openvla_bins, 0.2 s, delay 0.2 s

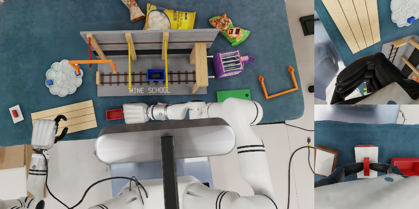R -88 50 1084, 0 14 99, -99 12 -2, 10, tips 3 104 112, -13 116 144, -18 70 92, -34 75 80, -51 77 69. L -360 78 986, 48 -22 85, 1 -97 -25, 26, tips -2 98 118, 17 123 146, 20 69 88, 37 74 78, 53 78 69. Camera 1127, 0 -15 -99

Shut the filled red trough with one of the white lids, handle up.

128 128 128 128 128 128 0 128 128 128 128 128 128 128 128 128 128 128 128 128 128 128 128 128 128 128 128 128 79 128 128 128 128 128 128 128 128 128 128 128 128 128 128 128
